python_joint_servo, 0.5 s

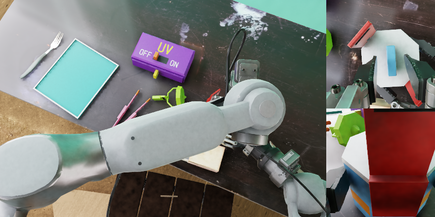R joints -36 61 1 71 26 -7 -40, 643 -53 39, 57 77 -30, 81 -59 1, 78. L joints -24 -87 60 -59 -155 23 -78, 638 -55 102, 27 4 -96, 15 -99 0, 30. Camera 368 34 863, 28 8 -96, 28 -96 0
right.servo_j([-0.620, 1.067, 0.024, 1.244, 0.447, -0.118, -0.705])
right.gripper.move(0.078)
left.servo_j([-0.424, -1.512, 1.049, -1.038, -2.706, 0.401, -1.366])
left.gripper.move(0.030)

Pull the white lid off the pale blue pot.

right.servo_j([-0.619, 1.069, 0.022, 1.242, 0.449, -0.118, -0.709])
right.gripper.move(0.060)
left.servo_j([-0.411, -1.513, 1.059, -1.034, -2.694, 0.396, -1.349])
left.gripper.move(0.031)
